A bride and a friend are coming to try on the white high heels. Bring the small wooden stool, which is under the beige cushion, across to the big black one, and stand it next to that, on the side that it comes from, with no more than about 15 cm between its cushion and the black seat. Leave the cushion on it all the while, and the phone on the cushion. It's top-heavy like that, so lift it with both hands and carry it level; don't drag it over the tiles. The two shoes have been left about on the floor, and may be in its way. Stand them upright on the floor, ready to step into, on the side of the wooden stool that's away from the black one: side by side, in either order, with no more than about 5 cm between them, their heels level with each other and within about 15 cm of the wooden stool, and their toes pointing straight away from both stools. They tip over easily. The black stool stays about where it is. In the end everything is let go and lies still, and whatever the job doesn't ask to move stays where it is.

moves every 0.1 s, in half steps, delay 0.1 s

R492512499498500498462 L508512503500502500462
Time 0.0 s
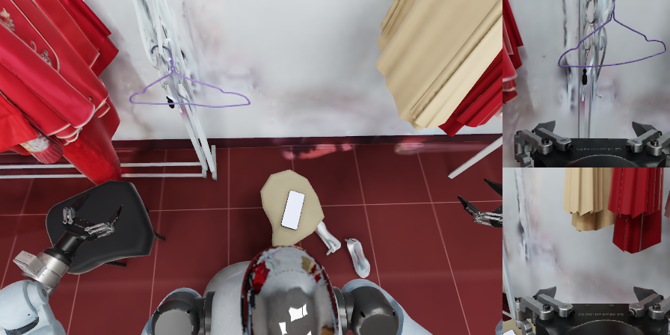C567 R661696324451529582586500551104e638713196 L401696311535527590593500463104e416704168

R486524501496500498462 L515522506500506500462
R474542499492498495471e489472467 L531542509500510502471e499472494
R464556498491496493490e488460459 L541554512502512502489e494472495
R472546497490498495500 L531546507498510500500
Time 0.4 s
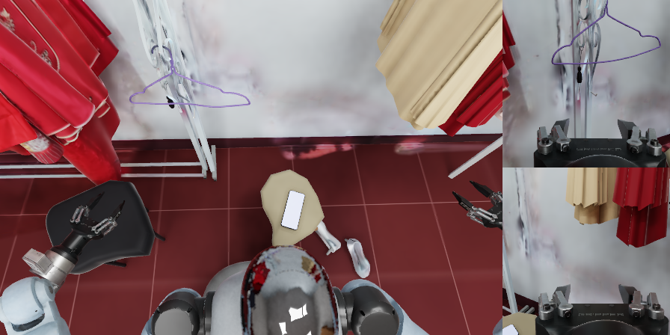C567 R658701324451532581586499552067e637712193 L405702312539526588591502459067e416702167

R472544499492498495500 L531544509498510500500
R466552498491498493500e491474475 L537554512500512502500
R460562498489496493500e489468471 L543562513500514500500
R470542497492496497500 L531538509500508500500
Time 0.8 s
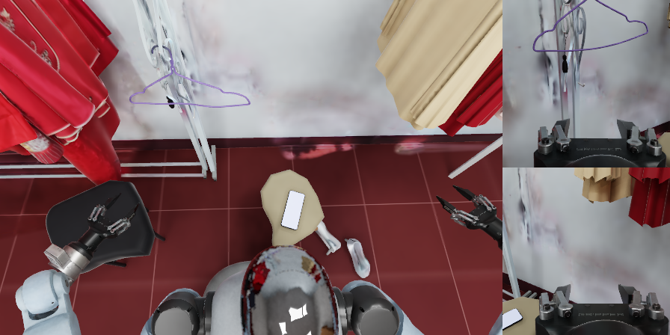C567 R652711324452539579585498553066e635708188 L412712315545527585588503452066e414701168

R472542499492498497500 L529538509500508500500
R468552499491498493500 L537550510502512500500
R456562497489496493500e492480483 L543562513502514500500
R470540497492498495500e495480487 L525540509500508500500
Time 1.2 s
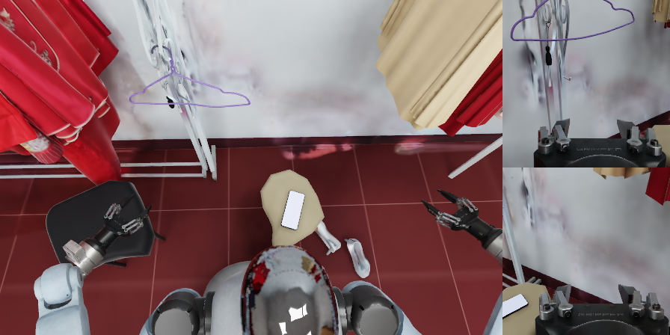C567 R645722324453546575584498554066e633705185 L420723317553526581583505444066e411702171

R470542497492496495500 L527538509500508500500
R466552498491496493500 L533550511502510500500
R458564498488496495500 L541562514500512500500
R470540497492498497500 L525540509500508500500
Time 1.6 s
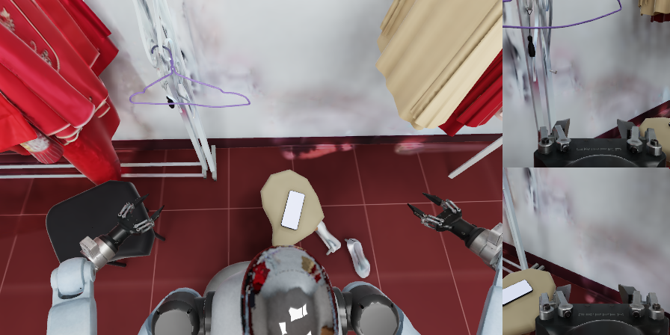C567 R639732324453553571583498556066e632703183 L426733320558526577579505439066e407703175

R472540495494498495500 L527538509500510500500
R466552496493498493500 L533552513500512500500
R456562495490496495500 L541562516500512500500
R470540497494498497500 L525540511500506500500
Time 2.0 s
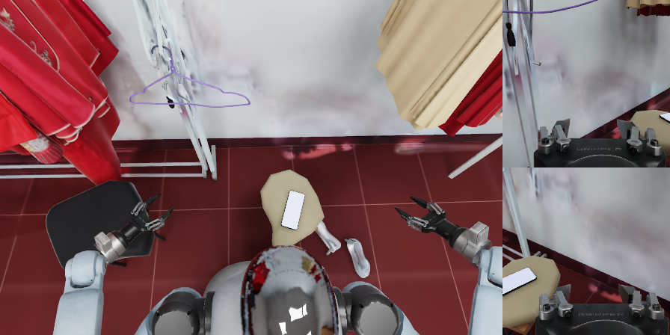C567 R634740324454557568582497557066e632702182 L432740322563526573575506434066e402704180

R472540495494498495500 L527538511498508500500
R466552494495498493500 L535550516498512502500
R454560493492498495500 L540560518498512502500
R468540495 L525538511498506500500
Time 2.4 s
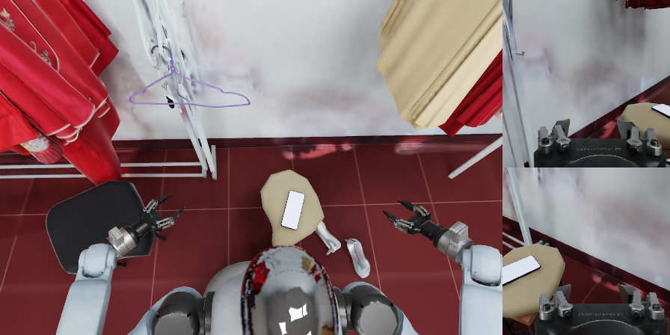C567 R628750323456561566582496558066e631702181 L438750325568527568570506429066e397705187

R469538493496498498500 L527538511498508500500
R467552492497498494500 L534550518498512500500
R455560489496498496500 L540560520496512502500
R469538493 L523540512496506502500
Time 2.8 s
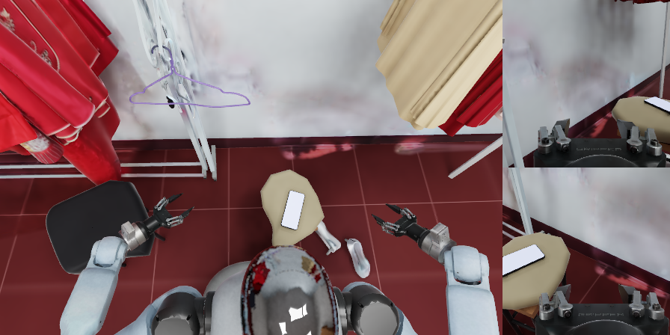C567 R620761322458565564581495558066e630702180 L446760329573528563564505423066e390705198

R469538493498498498500 L527538511498508500500
R467550492499500494500 L534550518498512500500
R455558489496500496500 L540560520496512502500
R469536493 L523538514496508502500
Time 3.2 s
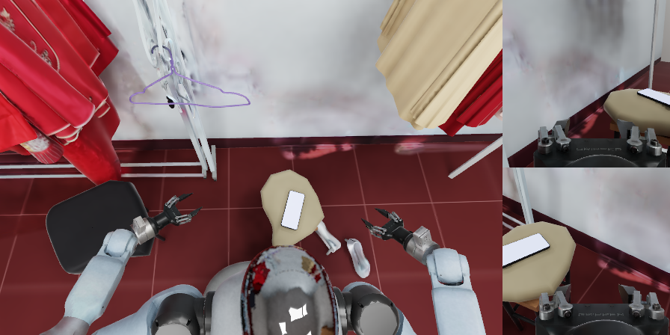C567 R614771321461567562581493558066e629703179 L453769332577529557558504419066e385706210

R469534493 L525538513498508500500
R467546490500500498500 L534548520498510500500
R459558486500500498500 L540558520498512502500
R471536491 L526534519500508500500
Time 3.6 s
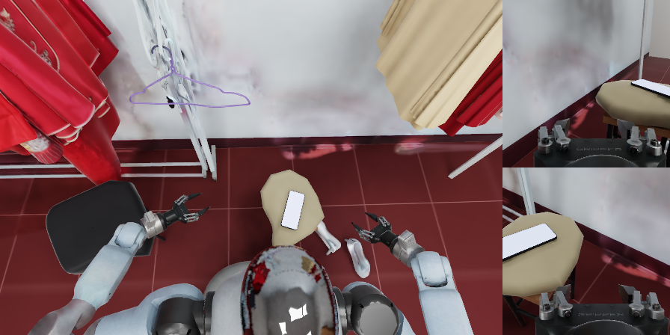C567 R608780319462568562581492559066e628704178 L460779335581531550552503415066e385712219

R473536487 L526534519498508500500
R474544483504502502500 L534546522498512502500
R468556477504502504500 L544552525500514500500
R482540484 L526532521500508500500
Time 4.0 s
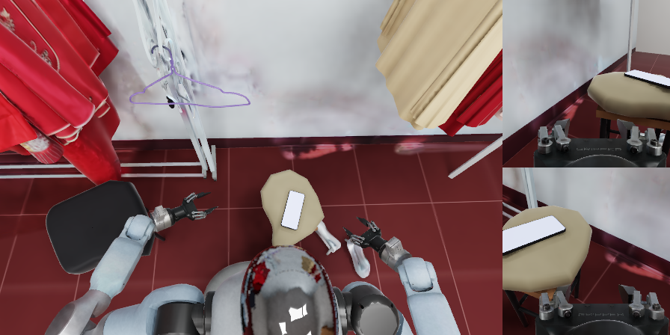C567 R603788315461566564581491558066e625706177 L467787338585532542544502410066e390725225

R486538480504502504500 L526534521500508502500
R485546472509504507500 L536546522500512504500
R480562460507506509500 L546552525498514500500
R489540475503504506500 L526532519500508500500
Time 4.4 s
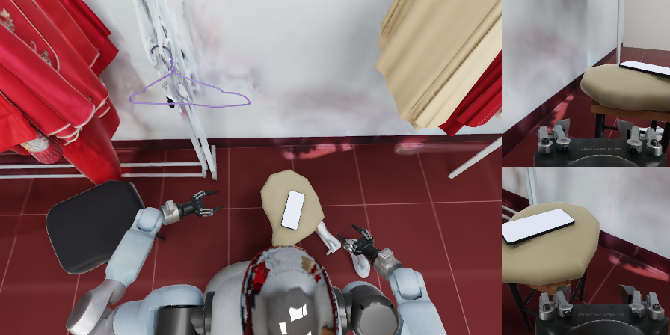C567 R599795311460562567582491557066e621708174 L473795341587533536538502407066e395735231

R491538475505504507500 L524534521500508502500
R489546469511504509500 L536546522500514502500
R487564454509506513500 L548552525500516500500
R495542471503504508500 L526536519500508502500
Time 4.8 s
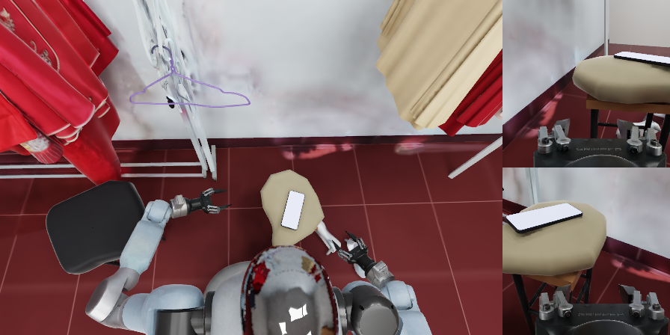C567 R596805304458554573584493554066e614712171 L482804346590534527528503404066e403744241

R493542475503504508500 L526536519500508502500
R487544474509504509500e464536496 L536546520500514502500
R484562460509506511500e458542496 L550552525498516500500
R492542477505504507500 L526534519498508502500
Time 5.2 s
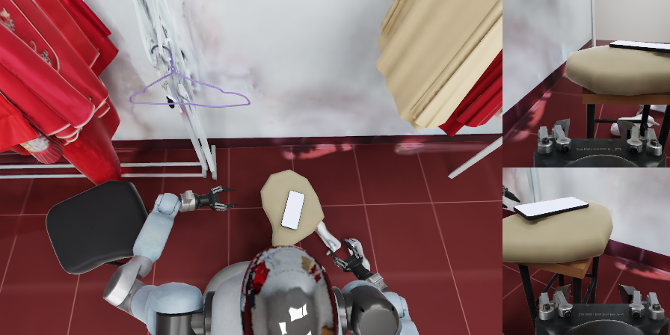C567 R594812300457548576586495552066e609717170 L488811349592535520520503402066e409749250

R491542487501502506500 L526534517500504502500
R486542497505502507500 L537546516500508502500
R483550492505504507500 L551548515498510500500
R488536495 L531534513
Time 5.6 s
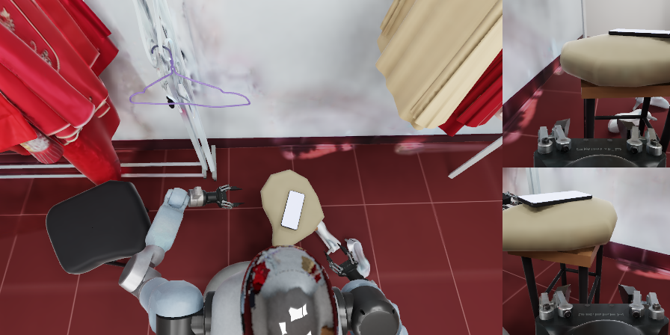C567 R591821297456542579587498549066e605724172 L497820352592536513513503401066e418753260

R490528503502502504500 L521528510500502500500
R489524509e479534512 L523528506
R489526509e477532512 L528526505498504500500
R495520510502500502500 L520522504
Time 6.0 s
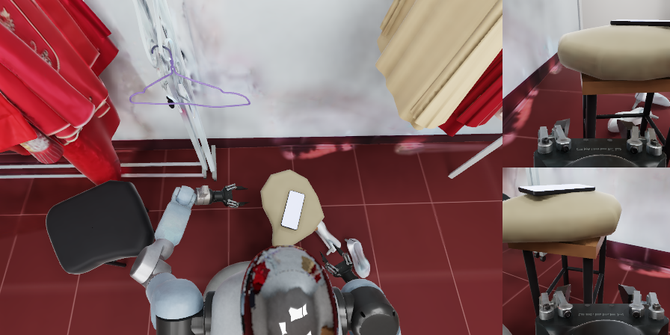C567 R589826298456541580587499549066e602730174 L502825354593536511511502401066e425755265

R495516508 L515516506
R496512504 L510512503
R495508506 L510508501
R495508508 L508508503
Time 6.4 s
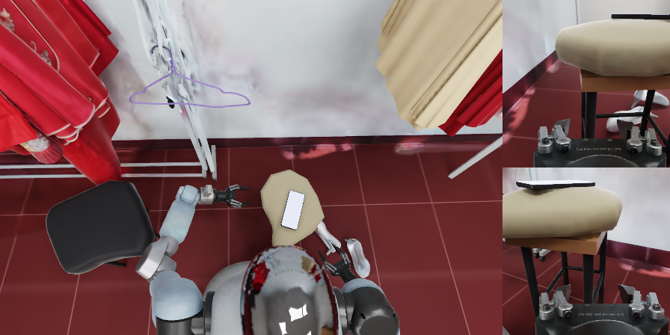C567 R589828299455540580587499549066e601733175 L504828355593536511511502401066e428756268

R495508508 L510508501
R495508508 L510508501
R495508508 L510508501
R495508508 L510508501
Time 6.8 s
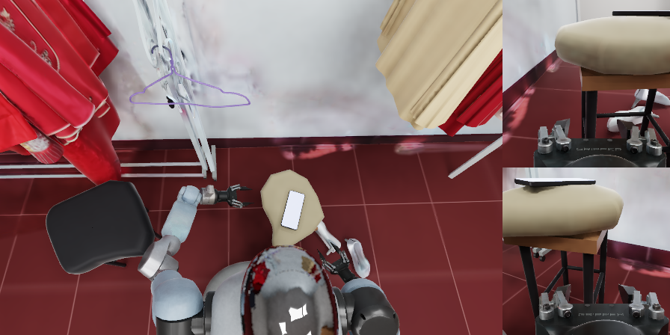C567 R588830301455540580587499549066e600734177 L506829355593536511511502401066e429756268

R497506506 L506504501
R498504502
hold
hold
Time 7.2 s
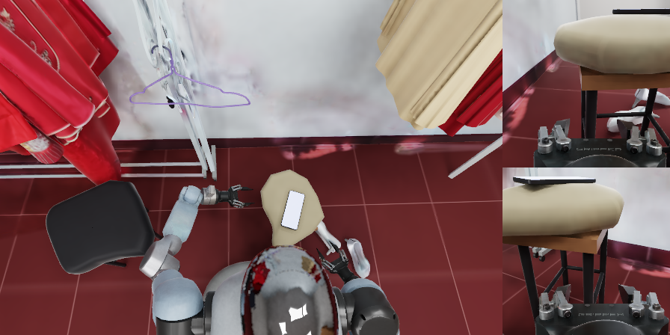C567 R587831301455540580587499549066e600735177 L507830355593536511511502401066e430757269

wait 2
R488504515 L514506501
R479508528 L530512505
R465510545 L550514505
R460512556 L557516508500498500500
R469506543 L542512504
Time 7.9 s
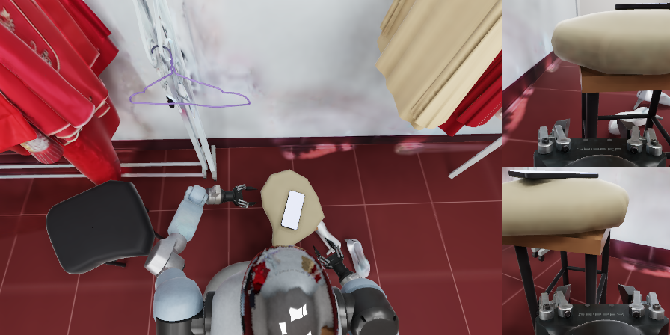C567 R583833307455541580587499549066e598739180 L513832356593536511511502401066e434758271

R475506546 L542510502
R472512553e506528535 L548512507
R477504544e513520528 L542506504
R480506534 L534506506
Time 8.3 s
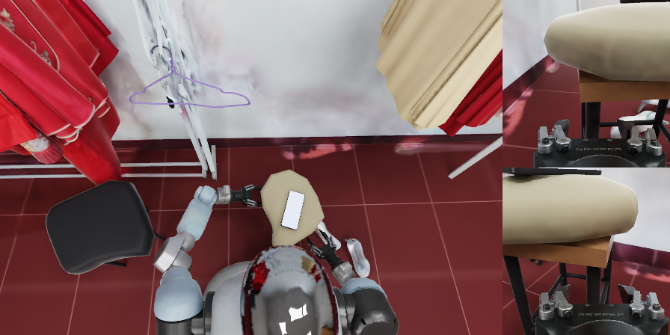C567 R577835317456540580587499549066e597745185 L523834357593536512512502401066e440759273

R480512534 L529510507
R483504530 L530504503
R490504519 L518504502
R492508515e514506516 L512506503
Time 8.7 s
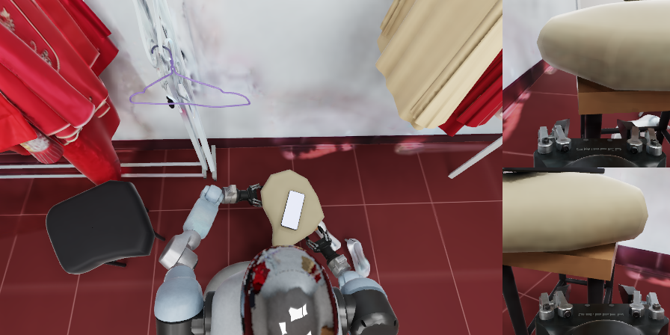C567 R573836323455540580587499549066e598748189 L529835358592536512512502401066e445759275

R493502511500498500460e515502512 L512504501500500500460
R498500504500498500460 L506500501500500500460e493496505
R502502500500500500460 L498500500500500500460e490496503
R504500500500500500463 L496502498502500502462
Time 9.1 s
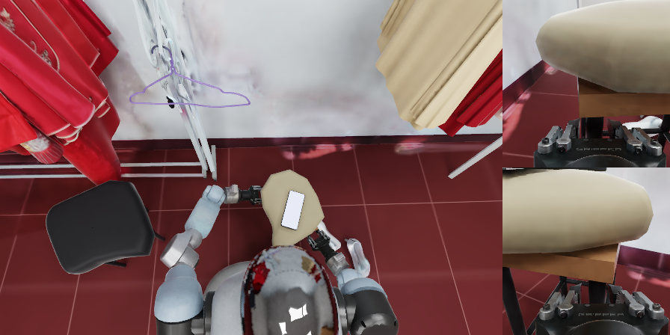C567 R572837325455540580587499550031e599749191 L531836358593536512512502401032e445759275

R502500500500500500475 L500500500502500500474
R500500498500500500479 L500500500500500500479
R500500498500500500479 L500500500500500500479
R500500500500500500479 L500500500500500500479
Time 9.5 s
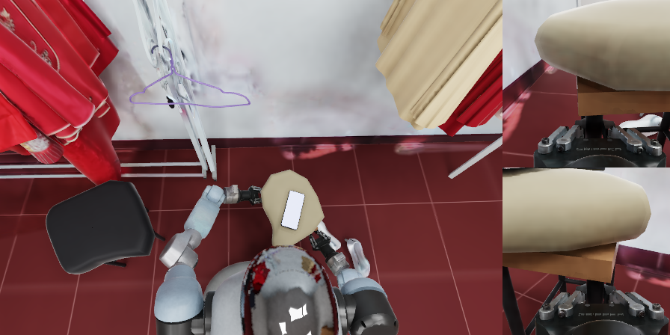C567 R573837325455540580587499549022e599749191 L530836358592536512512503401022e445759275

R500492500 L500494500
R500486500 L500486500
R500474500 L500474500
R502462504 L502462504
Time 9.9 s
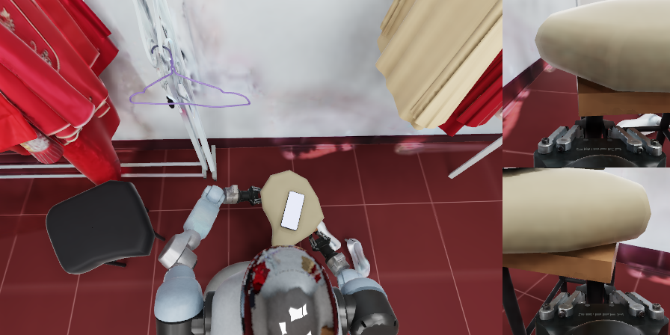C567 R572837324455541579587500550022e599748190 L530836357592538511511502401022e443759274

R503458510e519484492 L505458511
R506460515e519488496 L506458515505500494490
R505470515 L505468515504498496490
R503480512 L503476514
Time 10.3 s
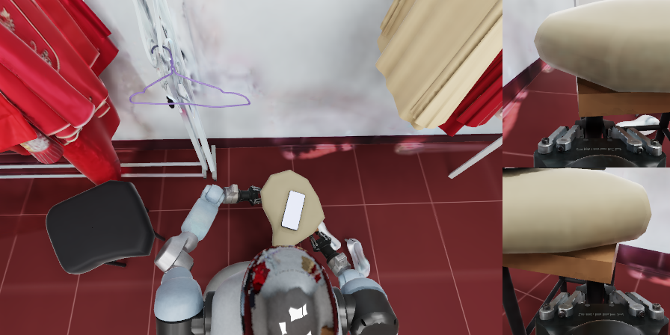C567 R572833323455542579587500550022e601745188 L530832356592538511511501401022e441759272

R503482512 L505480515
R503482512 L505480515
R505482515 L505480515
R505482515 L505480515
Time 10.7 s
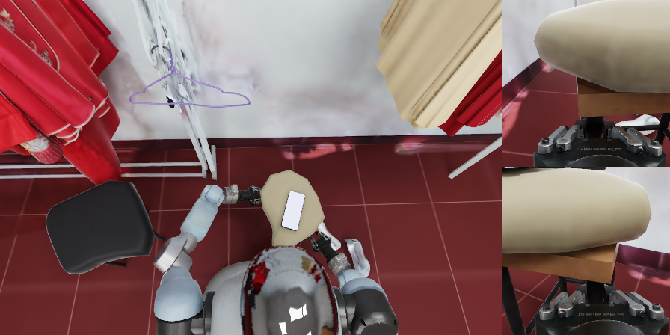C567 R572832323455542579587500550022e601745188 L530832356592538511511501401022e440759272

R503484512 L505482513
R501490508 L503488510
R500494504 L501492506
R500496502 L502496504
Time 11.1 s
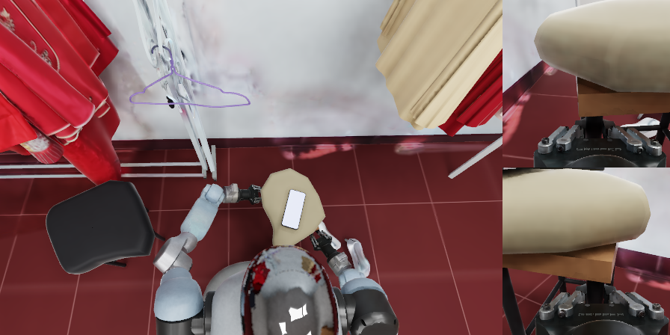C567 R573831324455540580587499549022e601745188 L530830357592537512512503401022e440759272

L500496504
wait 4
R498492500 L498490502
R496482500500498500490 L498480502
R488474503500492500490 L482472496500494498490
R478474502498488500490 L467472490498490498490
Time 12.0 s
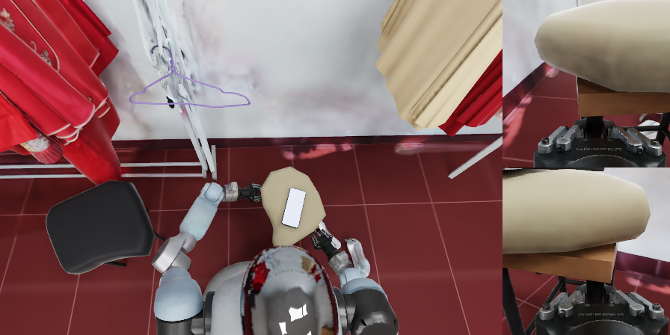C567 R572827326454539579586499551022e603744188 L529826358592536513513503401022e436759269

R465478506498484500490 L447478484498484500490
R459482512500480500490 L435480483500480500490
R465490510500484500490 L447488486500484500490
R465498510500484498490 L445496484500484500490
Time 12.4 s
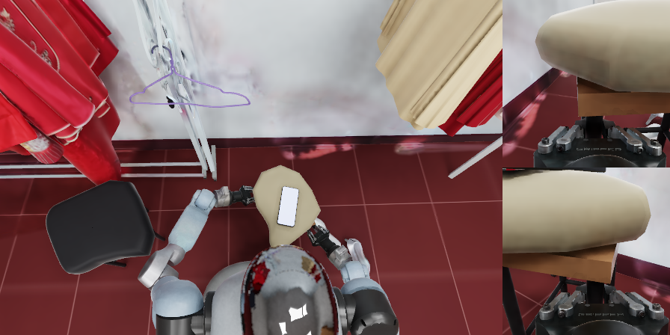C567 R565823328445539574580499560022e607744191 L519822356590536523524502403022e428759259

R458504514498480498490 L438500481500480500490
R452506515498476500490 L426504476500478502490
R473506509498486500490 L456504481500488502490
R471506509498486498490 L456504481500488500490
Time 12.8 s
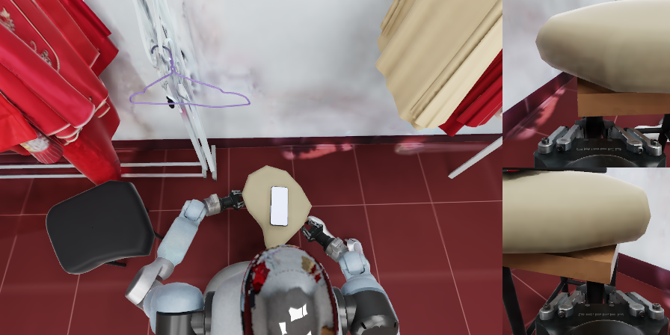C567 R556822331436539566571499570022e610747198 L507821353587536535536502407022e421758247

R460508514498482498490 L442506476500482500490
R450506517500478500490 L429506470500478502490e478490421
R450506517500478500490 L431504469500478502490e484488422
R448506517500478500490 L431504469498476500490
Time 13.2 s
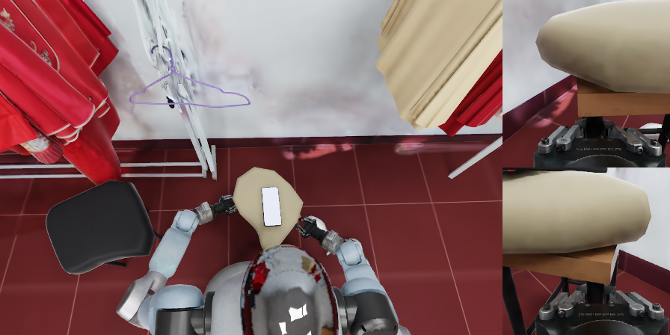C567 R547822333427539556561499579022e612751206 L495821350581536546549503413022e417756236

R448506517498478498490 L431506467498478500490
R448506517498478498490 L433504465500478500490
R448506517500476498490 L435502463500478502490
R450506515498478500490 L437504463500480502490
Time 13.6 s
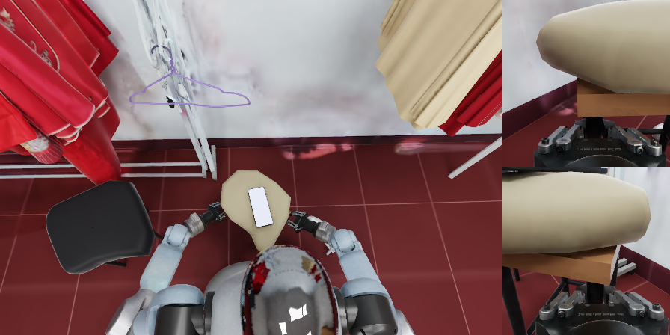C567 R534822336419539543547499588022e612755217 L481822344572536560563502422022e413752222

R446508514498478500490e480526556 L438504461500480500490
R442508516498478498490e474526560 L436504461500478500490
R444506516498480498490 L440504462498478502490e505478436
R444506516498480500490 L442502460500480502490e511478437
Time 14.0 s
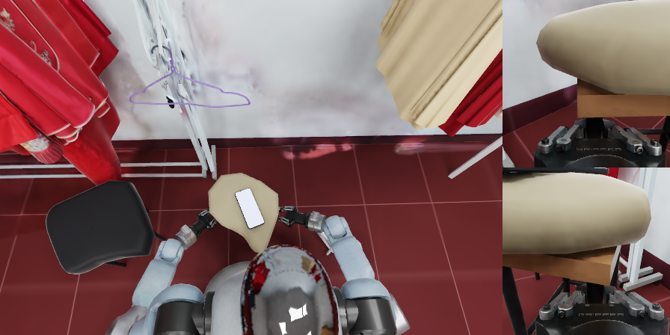C567 R522822338413540529531499595022e609760229 L468822338561536570575502434022e412747211

R440506516498478500490 L440502458500478502490
R444506514498480500490 L446504458500480500490
R442504514500480500490 L446502458500480500490
R436506515500478498490 L443504454498478502490
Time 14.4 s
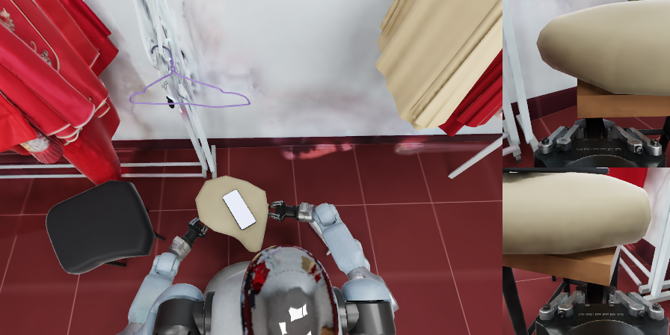C567 R509822340409539515515499599022e604763242 L456822331549536579585502447022e414743199

R440506514498480498490 L448504456498480502490
R440506514498480500490 L452504457500480500490
R434508511498478500490 L448506454500478500490
R443508510498482498490 L456508457498482500490
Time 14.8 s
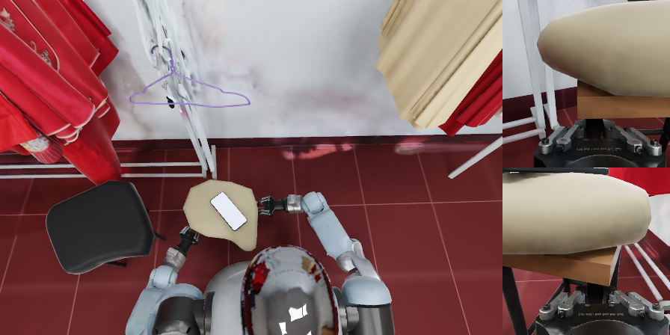C567 R495822341408540499499499600022e597764255 L445822323535536586592502461022e416739191

R449516511498484498490 L464516462500484500490e530494467
R449528511498484500490 L464526462500484502490e535502472
R459542508498488498490 L473540467498488502490
R475548505498494498490e473488549 L486546476498494502490
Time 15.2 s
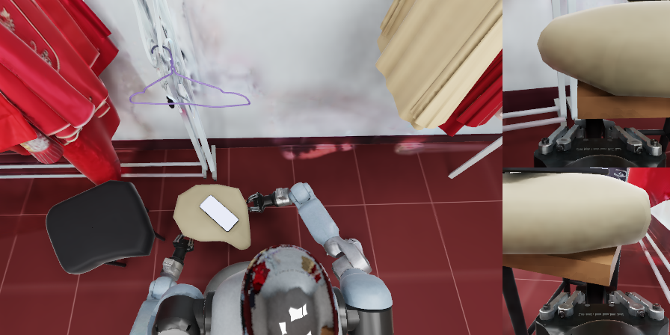C567 R483826341409539487484498599022e588763268 L435826317522536591597502475022e422739185

R491546505e486488537 L500546484
R499542506 L505542488
R501532506 L507530491
R503524506 L507522491
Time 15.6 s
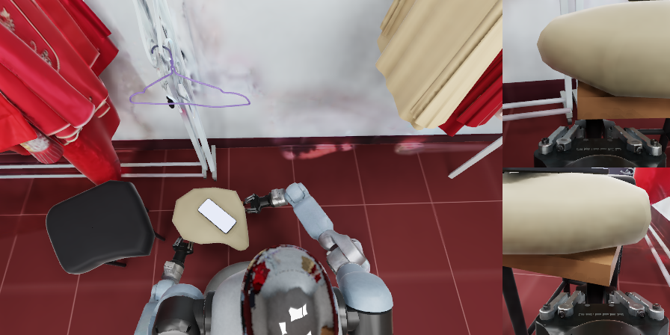C567 R481833341409539485483498599022e584762274 L434833316521536591597502477022e425742187

R501516508 L507514493
R501512508 L507510493
R501508508498502498540e509492513 L507506493500502500540e510504497
R501506506498502498540e511492511 L507506491500502500540e511502495
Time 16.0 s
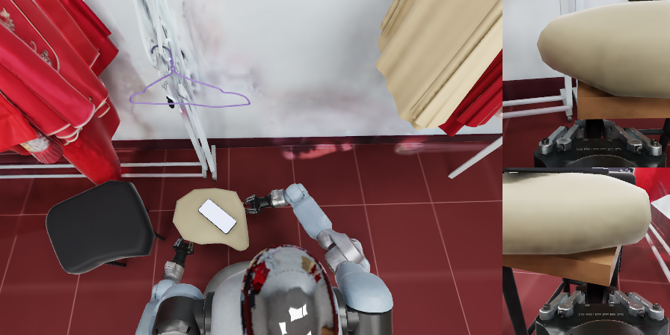C567 R481834342409539485483498599024e583762275 L434834316521536591597502477024e425743187

R506512501498500496539 L509512487498504502539
R507520491496500496520 L514520479494504501521
R507520491494502495507 L514522479494504501507
R505514492 L514522479494504499500
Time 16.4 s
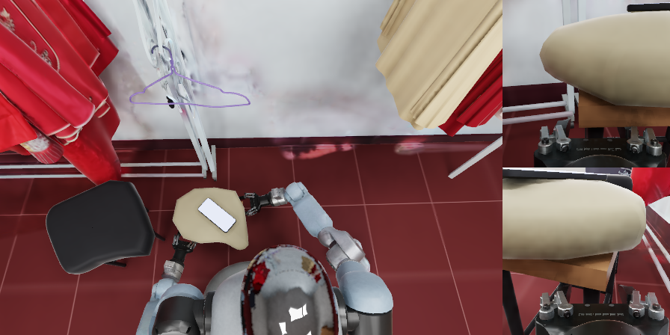C567 R481834343409539486484498599065e584761277 L434833317520534592597503477065e426743187

R503508494 L510518481
R502506498 L505510488
R502504498 L503506494
R512500501 L499500486
